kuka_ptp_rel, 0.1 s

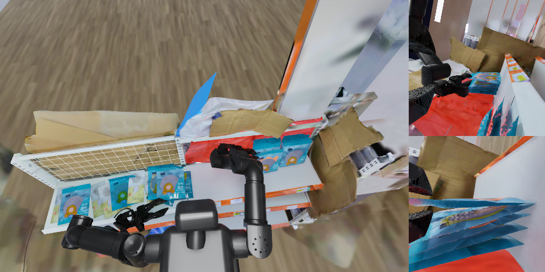R joints -108 -7 157 -82 2 55 90, 524 -386 187, 1 -92 -38, 98 10 -19, 23. L joints 97 105 20 -105 -103 66 41, 260 179 151, 31 -95 4, 91 28 -31, 47. Camera -111 -39 1375, 56 -1 -83, -5 -100 -2

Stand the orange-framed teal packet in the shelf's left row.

R: PTP_REL {A1 0.05, A2 0.00, A3 -0.05, A4 0.18, A5 -0.03, A6 -0.10, A7 -0.02}
R: GRIP(24.5)
L: GRIP(47.3)
